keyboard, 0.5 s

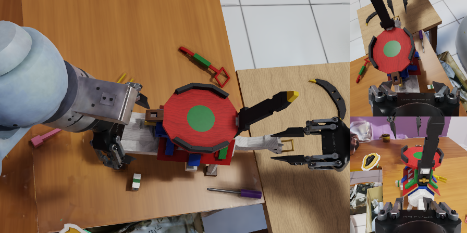R 287 678 204, -84 53 7, 7 -1 100, 40. L 34 628 203, 46 88 10, -21 22 -95, 85. Camera 872, 13 93 35, 99 -14 0

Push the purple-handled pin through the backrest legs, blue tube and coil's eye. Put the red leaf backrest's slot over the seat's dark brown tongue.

R> d18 f101 s40 k1 e2 l21 L> a100 f49 w22 i16 e10 j11 z3
